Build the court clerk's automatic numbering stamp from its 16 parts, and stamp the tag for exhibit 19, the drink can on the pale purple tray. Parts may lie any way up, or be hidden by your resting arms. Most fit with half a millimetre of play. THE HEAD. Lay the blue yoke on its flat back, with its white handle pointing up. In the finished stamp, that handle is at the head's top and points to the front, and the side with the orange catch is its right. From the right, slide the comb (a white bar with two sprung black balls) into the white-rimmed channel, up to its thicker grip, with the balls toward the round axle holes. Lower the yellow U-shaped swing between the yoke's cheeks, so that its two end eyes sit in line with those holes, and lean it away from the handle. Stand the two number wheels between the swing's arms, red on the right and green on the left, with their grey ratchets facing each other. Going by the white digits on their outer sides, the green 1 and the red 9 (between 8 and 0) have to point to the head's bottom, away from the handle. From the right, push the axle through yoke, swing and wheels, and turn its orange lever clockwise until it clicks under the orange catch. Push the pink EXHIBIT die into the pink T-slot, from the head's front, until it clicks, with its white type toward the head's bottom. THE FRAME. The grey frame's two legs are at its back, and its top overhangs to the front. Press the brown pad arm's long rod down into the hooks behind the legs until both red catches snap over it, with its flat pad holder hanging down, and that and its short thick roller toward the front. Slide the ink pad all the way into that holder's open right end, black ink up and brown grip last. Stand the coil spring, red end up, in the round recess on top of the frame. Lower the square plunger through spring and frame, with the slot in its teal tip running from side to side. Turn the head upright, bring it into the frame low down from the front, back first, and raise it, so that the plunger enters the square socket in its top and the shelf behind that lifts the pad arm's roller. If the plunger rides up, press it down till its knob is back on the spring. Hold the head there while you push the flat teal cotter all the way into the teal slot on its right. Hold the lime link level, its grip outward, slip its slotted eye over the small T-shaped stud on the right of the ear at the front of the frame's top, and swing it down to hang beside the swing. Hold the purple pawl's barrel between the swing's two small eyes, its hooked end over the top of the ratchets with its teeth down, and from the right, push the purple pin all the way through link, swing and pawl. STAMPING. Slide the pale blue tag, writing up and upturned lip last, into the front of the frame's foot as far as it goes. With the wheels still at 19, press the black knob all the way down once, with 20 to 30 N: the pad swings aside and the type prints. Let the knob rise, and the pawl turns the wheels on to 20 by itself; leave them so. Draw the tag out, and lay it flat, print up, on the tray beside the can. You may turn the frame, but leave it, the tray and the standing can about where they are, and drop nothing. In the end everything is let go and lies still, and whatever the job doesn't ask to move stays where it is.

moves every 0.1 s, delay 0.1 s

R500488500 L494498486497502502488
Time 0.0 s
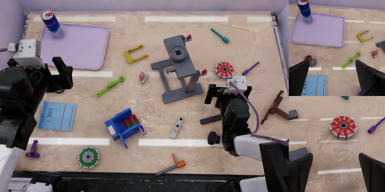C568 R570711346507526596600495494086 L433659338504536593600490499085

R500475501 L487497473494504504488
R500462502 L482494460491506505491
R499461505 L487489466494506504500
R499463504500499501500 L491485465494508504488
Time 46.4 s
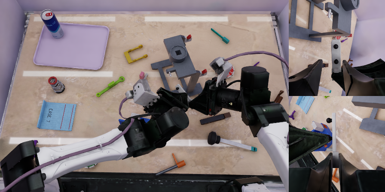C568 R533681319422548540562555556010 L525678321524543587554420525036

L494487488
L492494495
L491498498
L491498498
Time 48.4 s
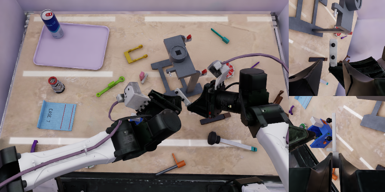C568 R532686315420551533559553561010 L519676318526550583548419534036

R492534477504478495491 L485509495479502491500
R491540474505476493491 L479509495475502489500
R491543472505474493491 L475507494473502488500
R493544474506474491491 L477508490472503487500
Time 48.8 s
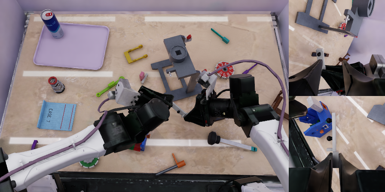C568 R530694310419555522552548571010 L514677319529560574542422547036

R495545476507475490491 L479510487471505488500
R494544479509475491491 L480511486471505488500
R493543483512475491491 L481511486471506488500
R493542485511476491491 L482509485471506486500
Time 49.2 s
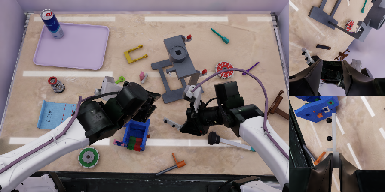C568 R528708302421561504535539585010 L504679319536574556533433567036

R493542485510477491491 L482507485471506486500
R486528492507483494491 L483508484471507486500
R479515500504489496491 L484510484471508487500
R482504505503495499491 L485502486473508485500
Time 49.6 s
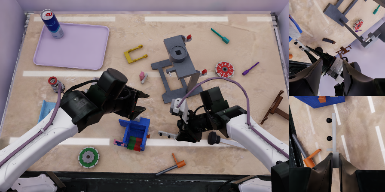C568 R524718298426567493521533592010 L496682319544582537526449582036

R488499508503498500491 L487494489475508483500
R494497509 L487494489475508483500
R496497507 L487495489474508482500
R496497506 L486495490474508482500
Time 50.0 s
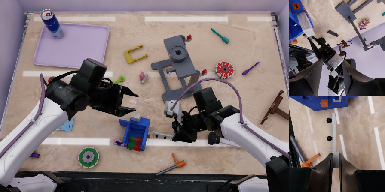C568 R522718299426567493519531593010 L488683318553583518521466592036

R497497505 L486492491474508481500
R497498504 L485498491474507480500
R498499502 L484505489473506480500
L490516491480505483506
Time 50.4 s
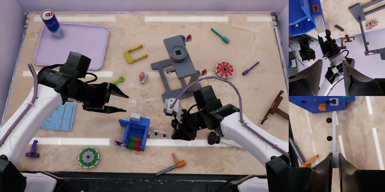C568 R521717300426567494519530594010 L480687317563578498518488598036

L496521493487504487506
L502523494493504489500
L504519498497503491500
L505514503499502491500
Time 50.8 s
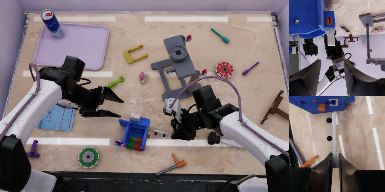C568 R521718300426567494519530593010 L478695315566574488519498598042

L508510502499502492500
L510507500498501493500
L511505498497501493500
L511504497495501494500
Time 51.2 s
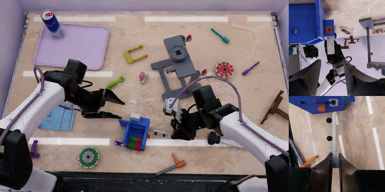C568 R521718300426567494519530594010 L478699316566574490520496598042

L512504496494501494500
L512505496494501495500
L512506495493500495500
L510504496493500495500
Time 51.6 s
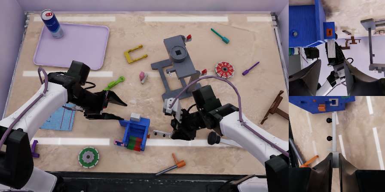C568 R521718300426567493519530593010 L480700315566574488521496598042

L508502497494499495500
L506500499494499495500
L505500498495500495500
L505499498495500495500
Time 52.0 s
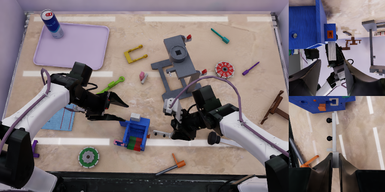C568 R521718300426567493519530593010 L481701315566574488521497598042

L505499498495500495500
L505498498495500495500
L504497498496500496500
L503496499498500497500
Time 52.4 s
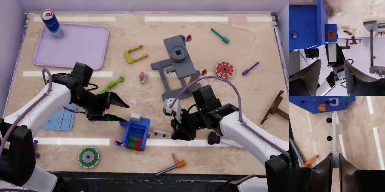C568 R521718300426567493519530593010 L482702314568572485521500598042

L502497500
L501498501
hold
hold
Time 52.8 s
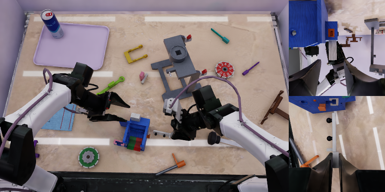C568 R521718300426567493519530593010 L482701314569570485521501598042

hold
L503503502
L507507503501499501500
L510510502
L510512501
L505511501
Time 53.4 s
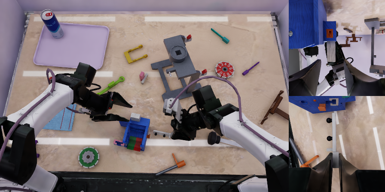C568 R521718300426567493519530593010 L485702314570570485521500598042

L504512500
L504511500
L504512499
L504512497
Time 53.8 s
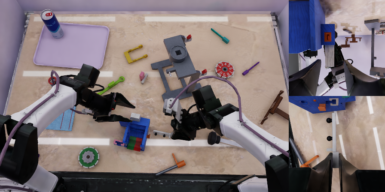C568 R521718300426567493519530593010 L487704314570570485521500598042

L503512497
L503512496
L502509497
L500508499
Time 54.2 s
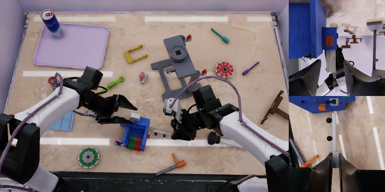C568 R521718300426567493519530593010 L489706313570570484521501598042

L499506500
L498506500
L497506499
L497507499
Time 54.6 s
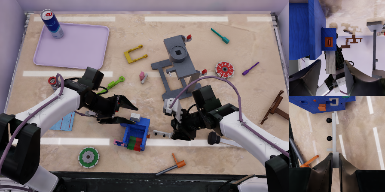C568 R521718300426567493519530593010 L489706313570569485520501598042

L497506499
L498504500
L499502501
hold
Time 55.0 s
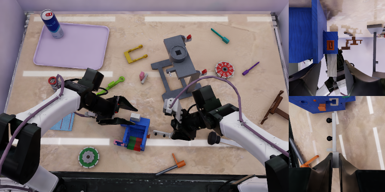C568 R521718300426567493519530593010 L488707313569571485520501598042

hold
L500500500500501500460
L500499500500501499460
L500499500500501499472
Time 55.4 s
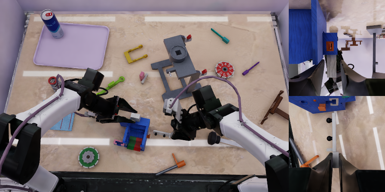C568 R521718300426567493519530593010 L488707313569571486520501598016

L500499500500501499485
L500499500500501499485
L500499500500501499485
hold
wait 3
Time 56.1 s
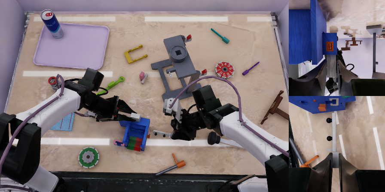C568 R521718300426567493519530593010 L488707313569571486520500598016

R497500501
R494500503
R492500505501501500491
R493500506
R493501505
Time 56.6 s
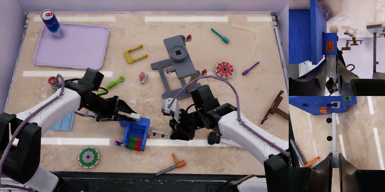C568 R519717300426567492518531593010 L488707313569571485521500598016

R492501504501501500491
R493501504
R495501504
R498501505
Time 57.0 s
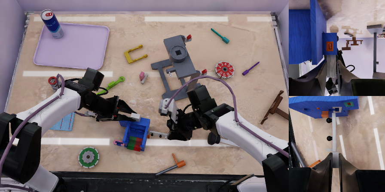C568 R517717300426567492517531593010 L488707313569571485521500598016

R499500505
R499501505
R499501505
R499501504
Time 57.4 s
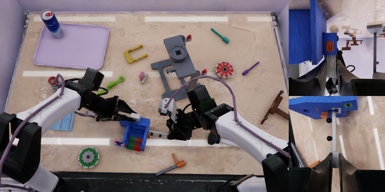C568 R517718300426567493518530594010 L488707313569571485521500598016

R500500503
hold
hold
hold
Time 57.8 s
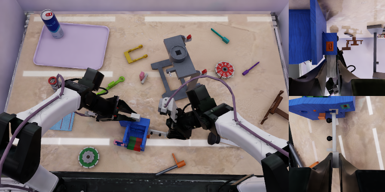C568 R517718301426567494519530594010 L488707313569571485521500598016

hold
R498500501
R495499503
R494499503
R493500502
R493501499
R492500499
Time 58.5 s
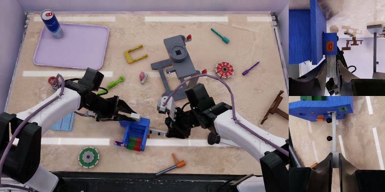C568 R516718302427568494520530593010 L488707313569571485521500598016

R493499499
R493498500
R493498500
R493498500501498502491
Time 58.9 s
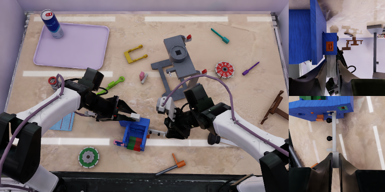C568 R516718301427569494521531593010 L488707313569571485521500598016

R493498500501498502491
R493498500501498502491
R494497501501498502491
R494496501501498503491
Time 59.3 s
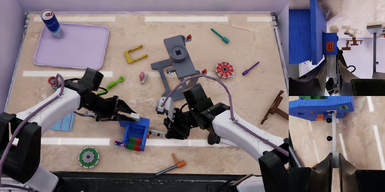C568 R516719301428569494521531593010 L488707313569571485521501598016

R495496501501498503491
R495496501501499503491
R495496501501499503491
R495496501501499503491
R495496501501499503491
R496496501501499503491
R496496501501499503491
R499498496500498502491
R502499491498498502491
R508499488497497502491
R514500485496497503491
R514500484496497503491
R517499485496498503491
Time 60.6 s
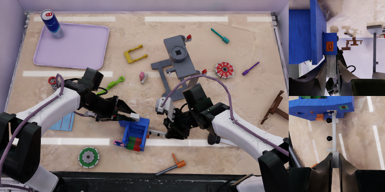C568 R516719301427568493519531593010 L488707313569571485521501598016

R519499485496500502491
R516498489497501501491 L498500502
R514499491 L498500501
R512502494498501498491 L498500501
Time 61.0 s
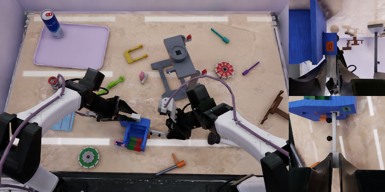C568 R517717301425566492517530594010 L489707313569571485522500598016

R511502497498502498491 L498500501
R510501499499502498491 L498500501
R510501500 L498500501
R510501500
R510501500499502498491
R510501500499502498491
R510501500499502498491
R510501500499502498491
R509501499
R509501498
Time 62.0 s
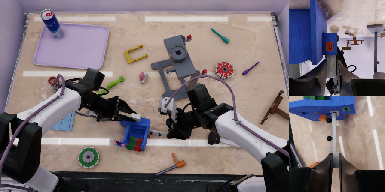C568 R517717301425566493518530594010 L489707313569571485521500598016

R507501496
R505501495
R503501496
R503502497
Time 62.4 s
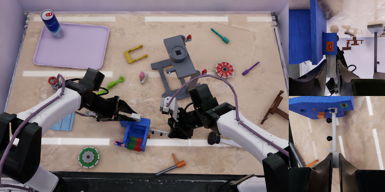C568 R518717301425566493518530594010 L489707313569571485521500598016

R502502498
R501502499
R501502499
hold
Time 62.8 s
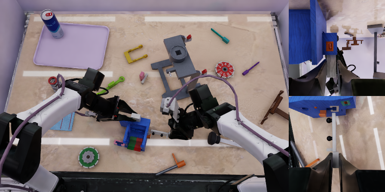C568 R519717300426567492518531593010 L489707313569571485521500598016

hold
hold
hold
hold
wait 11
